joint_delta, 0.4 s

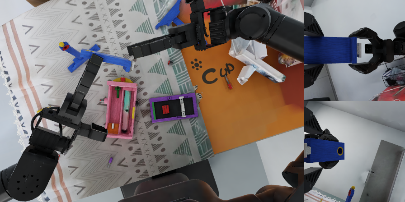R joints -74 -64 91 -98 -128 34 52, 405 -48 288, -4 99 15, 35 16 -92, 71. L joints -99 72 -135 -148 -47 43 16, 413 39 306, 69 -71 15, 37 15 -92, 56. Camera 271 -55 808, -1 -1 -100, -31 -95 1

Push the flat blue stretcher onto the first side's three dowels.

R500509498494491491483502 L500500500500500500500459
